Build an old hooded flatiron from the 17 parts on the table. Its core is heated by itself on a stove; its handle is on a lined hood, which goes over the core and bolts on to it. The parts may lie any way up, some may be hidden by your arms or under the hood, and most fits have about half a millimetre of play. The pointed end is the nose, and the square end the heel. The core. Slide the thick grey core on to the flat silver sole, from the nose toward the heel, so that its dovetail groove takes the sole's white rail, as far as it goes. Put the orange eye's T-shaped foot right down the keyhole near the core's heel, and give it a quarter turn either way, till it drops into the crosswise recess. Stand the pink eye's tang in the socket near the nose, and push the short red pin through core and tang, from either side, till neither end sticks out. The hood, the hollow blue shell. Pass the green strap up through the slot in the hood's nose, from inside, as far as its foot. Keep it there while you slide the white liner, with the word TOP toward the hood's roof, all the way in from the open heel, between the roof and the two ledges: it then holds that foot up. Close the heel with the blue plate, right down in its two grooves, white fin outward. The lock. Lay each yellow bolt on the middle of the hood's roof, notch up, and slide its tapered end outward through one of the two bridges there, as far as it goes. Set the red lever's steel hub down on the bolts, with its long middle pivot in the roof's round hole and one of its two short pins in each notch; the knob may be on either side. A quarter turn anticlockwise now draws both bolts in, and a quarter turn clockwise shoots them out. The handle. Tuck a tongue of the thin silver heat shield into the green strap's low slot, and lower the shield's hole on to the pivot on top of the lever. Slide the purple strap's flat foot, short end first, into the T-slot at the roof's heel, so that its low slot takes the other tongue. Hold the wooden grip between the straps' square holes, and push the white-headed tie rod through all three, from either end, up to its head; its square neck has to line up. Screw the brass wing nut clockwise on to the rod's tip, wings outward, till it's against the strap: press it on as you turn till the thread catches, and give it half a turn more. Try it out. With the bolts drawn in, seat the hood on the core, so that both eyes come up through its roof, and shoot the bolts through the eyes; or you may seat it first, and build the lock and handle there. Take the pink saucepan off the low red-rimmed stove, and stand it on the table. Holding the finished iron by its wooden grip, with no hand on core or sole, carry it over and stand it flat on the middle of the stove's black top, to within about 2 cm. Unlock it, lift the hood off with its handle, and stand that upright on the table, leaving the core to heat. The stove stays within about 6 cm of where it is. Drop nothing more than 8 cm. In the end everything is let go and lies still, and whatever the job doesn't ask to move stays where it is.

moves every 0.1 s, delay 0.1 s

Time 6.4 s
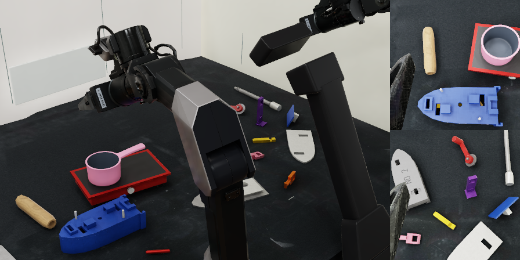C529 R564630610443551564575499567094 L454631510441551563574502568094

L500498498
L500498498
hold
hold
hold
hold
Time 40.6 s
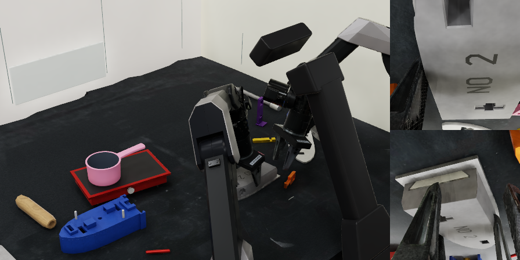C529 R556704566471594484544498410049 L534709555519597516427503569072

L497500500
L497500500
L497500500
L497500500
L498500500
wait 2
L499499500500500500514
L499499500500500500512
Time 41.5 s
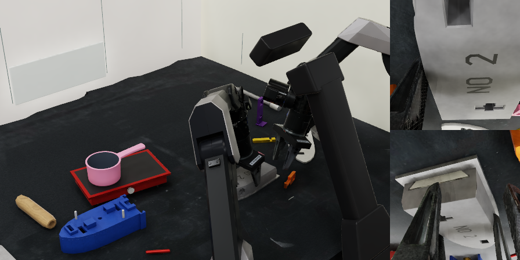C529 R556704566471594484544498410049 L534708555518597516427503569075

L500500500500500500508
L502503498
L502503498
L501503498
L501502499
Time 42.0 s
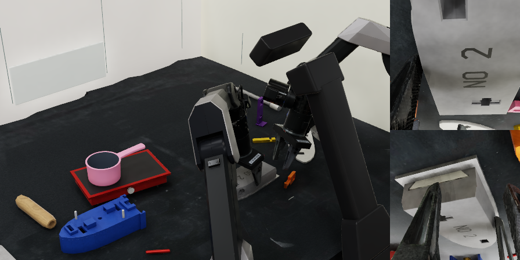C529 R556704566471594484544498410049 L533708555518597517427502568083

L501502499
hold
hold
R503498500500496501480 L497486498
R506496501499492502480 L494471496
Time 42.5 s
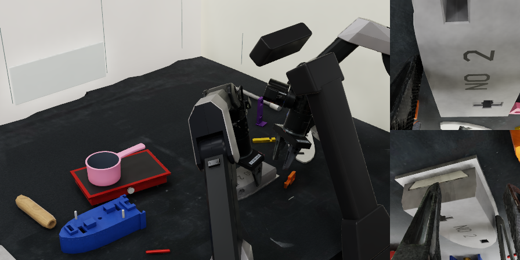C529 R556704566471594483546498411040 L533707554518597515427503569083

R505496501499494502490 L495474499
R507495504498492502500 L499489502
R510493503497487503500 L502501500
R512492505497486503500 L502502500
R511491505497486504500 L501502500
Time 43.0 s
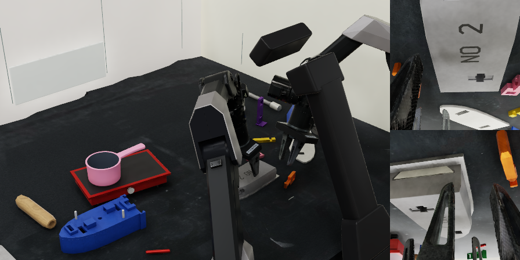C529 R560701566472592472565497424030 L531700554518597516427502568083

R511492505498486504500
R511492505498486504500
R511493504497486504500
R510494504497486503500
R506502501498491501500
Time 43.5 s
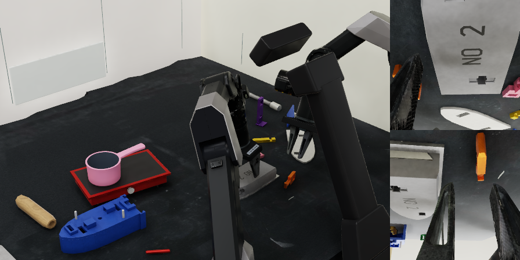C529 R565697567474588461582499443030 L532701554518597516427503568083

R500508498499496500500
R500511495
R500510495499498500500
R500510495
R500509494499498500500
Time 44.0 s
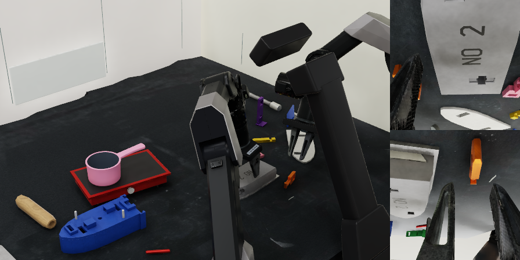C529 R565700567474587458585501448030 L532701554518597516427503568083

R501509494499497499500
R501507495
R500505497
R501503498
R501503499
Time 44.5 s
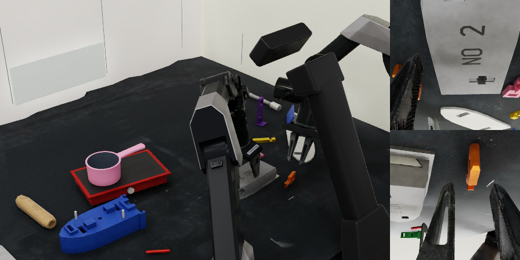C529 R565702565476587457587500450030 L532701554518597516427503568083

R500502499
R500502499
R500502499
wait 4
R500507495
R499513492
R500515492
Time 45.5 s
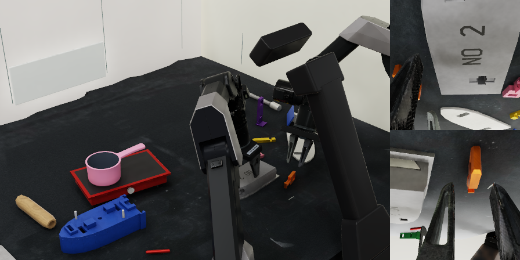C529 R565703564475587457587500450030 L532701554518597516427503568083

R500510495
R500507496
R499507496
R499507496
R499508497
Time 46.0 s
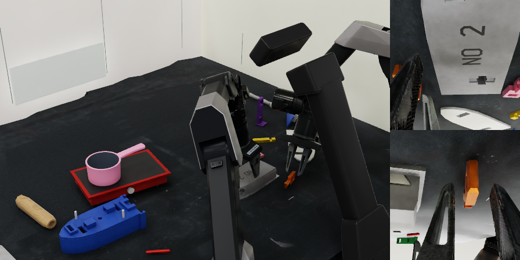C529 R564708562476587457587500451030 L532701554518597516427503568083

R499506498
R499506497
R499506497
R500504498500499500470
R501502500500500500470
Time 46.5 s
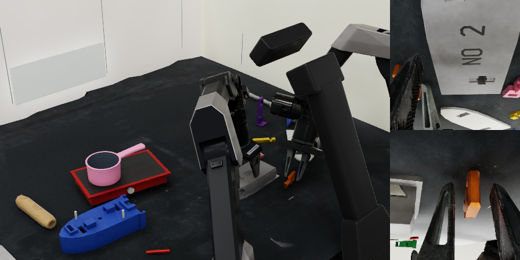C529 R563711560476587457587500451022 L532701554518597516427503568083

R500500500500500500485
R500500501500500500493
R500500501500500500493
R500500501501500500493
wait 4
R499485501 L495495496502505498511
R498470501500499501493 L489491492503510497511
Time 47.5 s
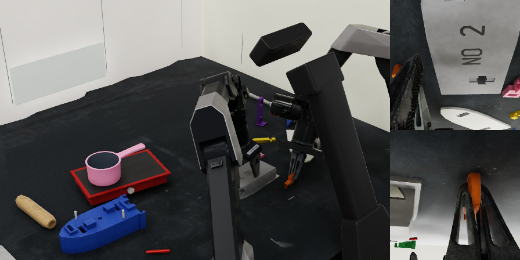C529 R564711560478587457587498451007 L532701554520597516430502571087

R494472502501492508493 L482483487504513496506
R491481503502487513493 L478479487506515496500
R493490501501486512493 L481480487507516495500
R492494501502486512493 L483483488507516495500
R493495502502487512493 L486486491507515496500
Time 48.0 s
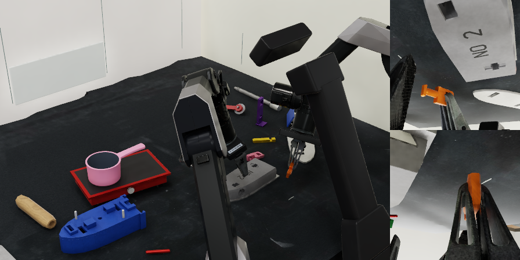C529 R562703560474585455594513469007 L525694548531594517451500587093

R493494502502486512493 L488489493508515496500
R492494503503487512493 L492492496508516496500
R492494503503487512493 L493494499509515496500
R493495502503487512493 L495496501510515496500
R492495502503487513493 L495497502510514496500
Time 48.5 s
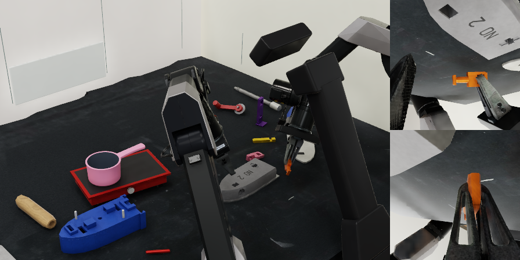C529 R559700561469582452594535499007 L521690547545587520482486598093

R492494502503487513493 L497498502510514497500
R493494503503487513493 L498499502511514497500
R493495503504487513493 L498499502512514497500
R492495503504488512493 L497499502511514497500
R492495502504487513493 L497498503512513497500
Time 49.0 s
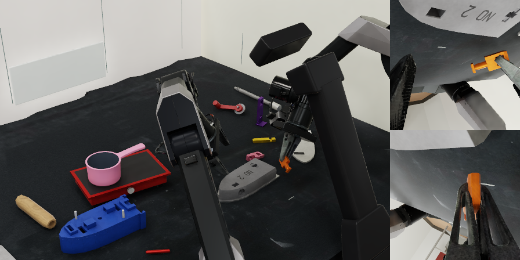C529 R556698562463579450581554525007 L520689547556580523508467594093

R492495502504487513493 L498499503513513497500
R493495502504488513493 L498501503513513498500
R492495503504488513493 L498501502512512498500
R493495503505488513493 L498501503513512498500
R493495502505488513493 L498502502513512498500
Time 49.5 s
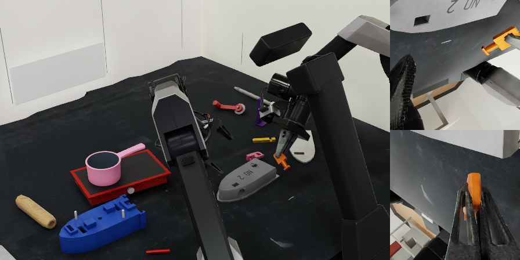C529 R553696563459575448557566549007 L519687549565571527528444578093

R493495502505488513493 L498502502514511498500
R492495503505489513493 L498502503514510498500
R492495503505489513493 L499502502514510499500
R493495502505488514493 L498501503515510499500
R493495502505489514493 L498500502515510499500
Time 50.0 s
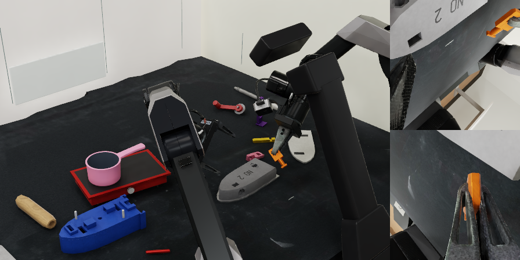C529 R550694563454570446528569566007 L519688551573561531540425552093

R493496502505489513493 L497500502515509499500
R493496502506489513493 L499501502515509499500
R493495503506489513493 L498502502516509499500
R493495503506489514493 L499502503516508500500
R493495503506490514493 L499504503516507500500
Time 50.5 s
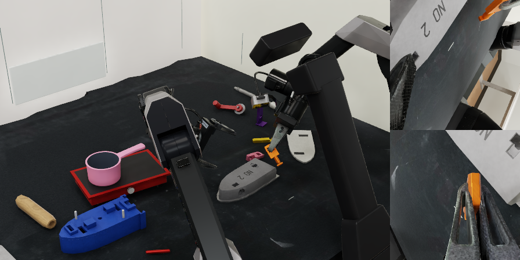C529 R547692564450566444500564577007 L519686552579551534546414522093

R493496502506490514493 L501504504516508499500
R493495502506490514493 L501505505516507500500
R493495502507490514493 L504507508517507500500
R493495503507490514493 L507509508517507500500
R493495503507490514493 L509512511516506500500
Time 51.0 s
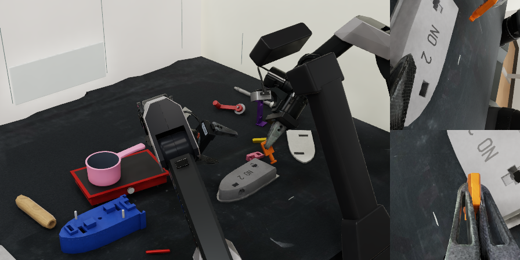C529 R545690564446562442470550581007 L520686555584539538547413487093

R493495503507490514493 L510513512516506500500
R493495502507490514493 L513515513517506500500
R493495503507491514493 L515517515517506500500
R494496503507491514493 L516518515516505500500
R494496502506492512493 L515518514513504500500
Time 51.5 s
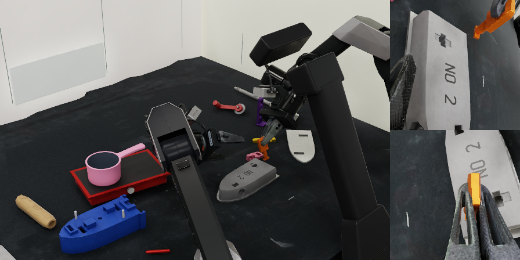C529 R542688565443557441445527579007 L525691562587528540545423455093

R495497502504495509493 L512515510510504500500
R495497502505494511493 L507510505504502500500
R495497502507492513493 L503506502
R496503502504494509493 L501502501
R497508501501497505493
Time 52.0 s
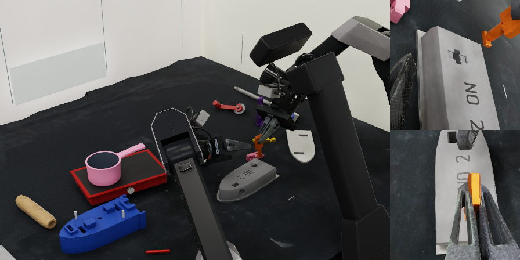C529 R540687565440553439431506573007 L529695566589523540544430444093

R498510501501499502493
R500509500501499502493
R500508500
R500508500500498502493
R500507500
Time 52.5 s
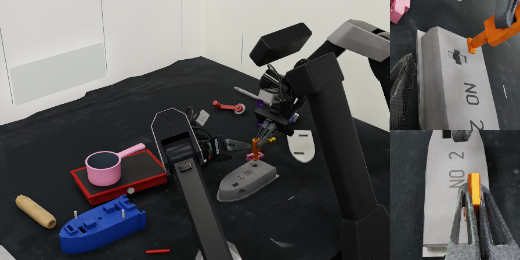C529 R539690566439551439429499570007 L529695566589523540544429444093

R500505501
R500502501
hold
hold
hold
R499502499
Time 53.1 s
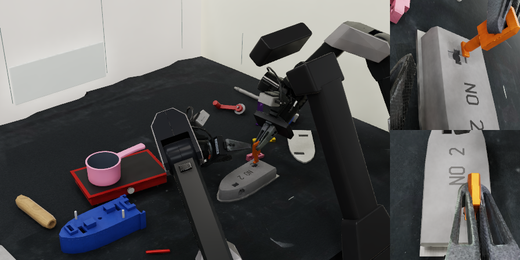C529 R539692566440551439428499570007 L529695566589523540544429444093

R498504498500499501493
R499505497
R499505497
R500505499
R501505500
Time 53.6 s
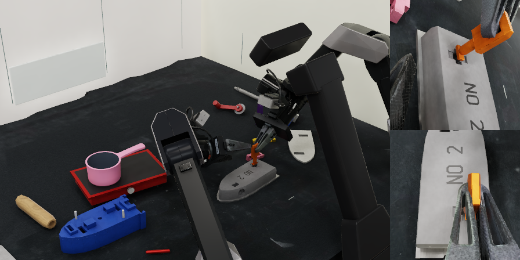C529 R538694566439551439428498570007 L529695566589523540544429444093

R500504500
R500504499
R500506499
R500507500
R500506500
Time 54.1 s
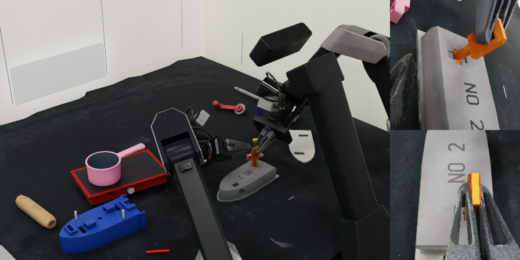C529 R538695565440550438428498569007 L529695566589523540544429444093

R500506500
R500507500
R500507500
R501507500
R501507500
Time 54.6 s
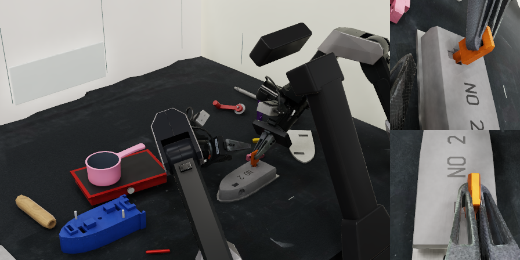C529 R538698565440550438428498569007 L529695566589523540544429444093

R500507500
R500504500
hold
hold
hold
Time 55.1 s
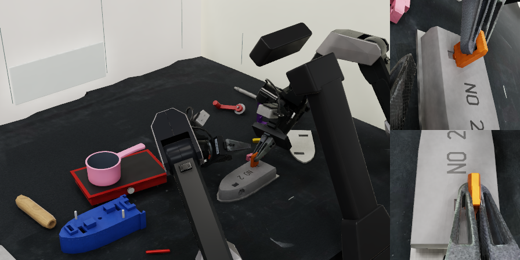C529 R538700565440550438428498569007 L529695566589523540544429444093

hold
R500500499500505500493
R500500499499509501493
R501499499501513501493
R500500501502517500493
R500500500502519500493
R501500500502519501493
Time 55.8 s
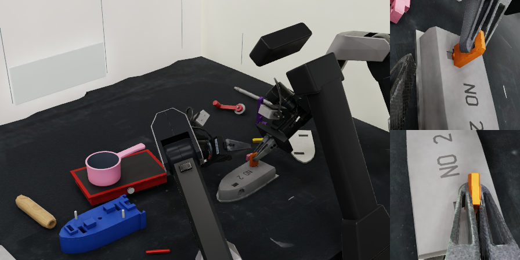C529 R538700566425549455448500585007 L529695566589523540544429444093

R502500499501518501493
R502500499501519500493
R502499499501519500493
R502499499500518500493
R501500499500518500493
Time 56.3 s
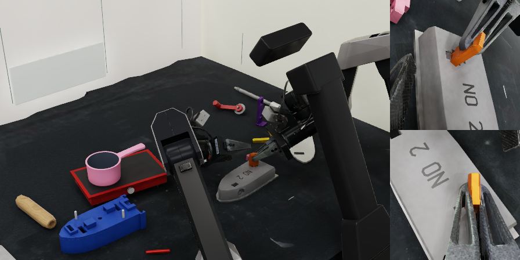C529 R538700566414549483480499598007 L529695566589523540544429444093

R501501498500518499493
R501501497500518500493
R501501497500518500493
R501501498500518500493
R501501497500518500493
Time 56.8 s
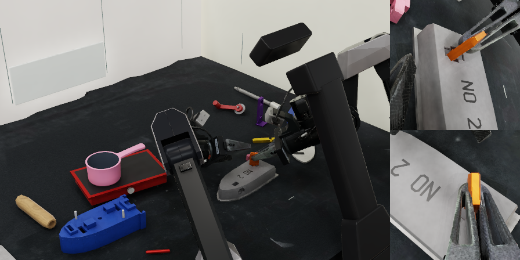C529 R538700568414549514515499599007 L529695566589523540544429444093

R500500497499518500493
R499500497499518500493
R498501497500517500493
R498502497500517500493
R499503497500518499493
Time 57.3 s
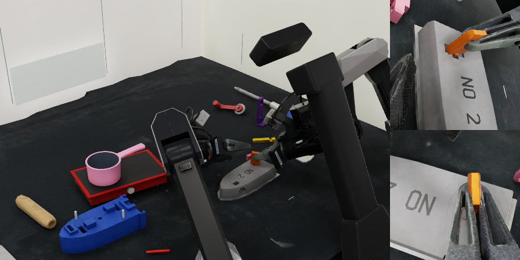C529 R539700568423549540545499589007 L529695566589523540544429444093

R499504496500518499493
R498504496500515499493
R498504496500513499493
R499504497499509499493
R499503497500505499493
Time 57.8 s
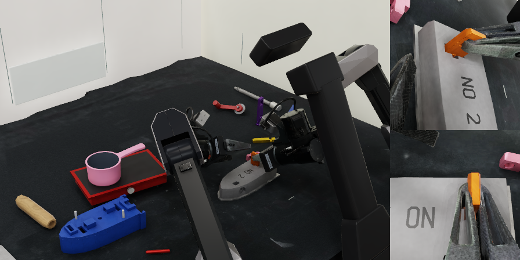C529 R539700569438549561569499572007 L529695566589523540544429444093

R499503497
R499503497
R499503497
R499503497
R499503497
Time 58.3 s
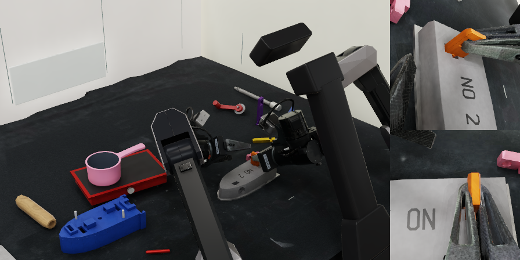C529 R539700569440549563572498569007 L529695566589523540544429444093

R500503498
R500503498
R500503497
R499502497499499500514
R499502498499499500512
R500502498500499499508
R500498501
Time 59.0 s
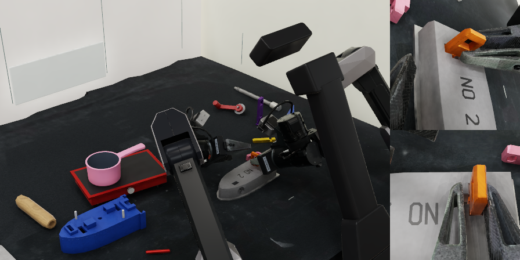C529 R539702568440550562571498570018 L529695566589523540544429444093

R500497501
R500497501
R500498501
R500498501
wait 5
R508491493 L493492494
R517483485500499499500 L486484488
R512480490499491497507 L480474484
R504481502499486495507 L476467484
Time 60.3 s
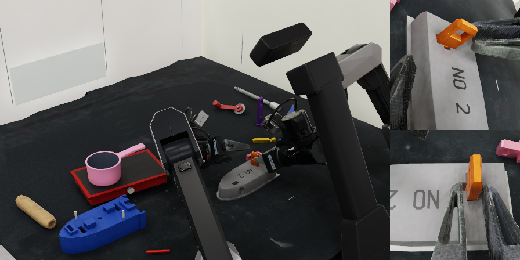C529 R542698563438552558567496574021 L526692562589524538542428446093

R502484510499492497500 L482473488
R500484513499491497500 L490484495
R499486513500486494500 L496494499
R500486517500486493500 L498498499
R499486518499486494500 L498499500
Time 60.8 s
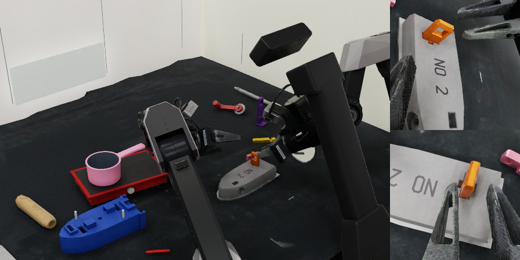C529 R543693567433561541545490589025 L522685559589523539543429445093

R499489518500486494500
R499491518500486493500
R500493516500486493500
R499494517500486493500
R499496516500486492500
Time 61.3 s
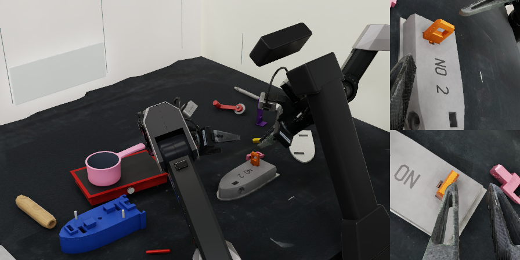C529 R542691572432570522518487598025 L522685559589523539543429445093

R499497516500486492500
R499497516500485492500
R498497516500485492500
R498498516500486492500
R498500515500485491500
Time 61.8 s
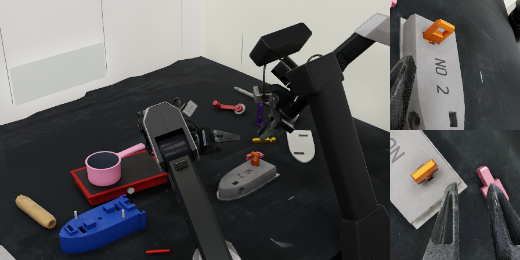C529 R543689578440580500484487598025 L522685559589523540543429444093

R498502515500485490500
R497503515500485490500
R497507514499485490500
R497510514499485491500
R497515514499485490500
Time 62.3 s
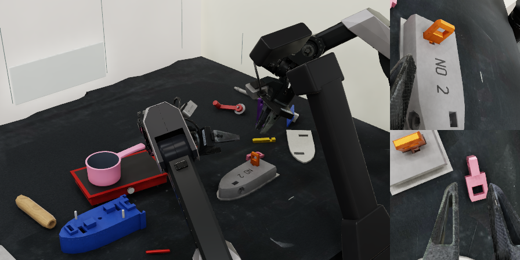C529 R543689584454588486457491590025 L521685559589523540543429444093

R498518513499485490500
R496521507499490493500
R494522502499496495500
R496518499499498497500
R496514499
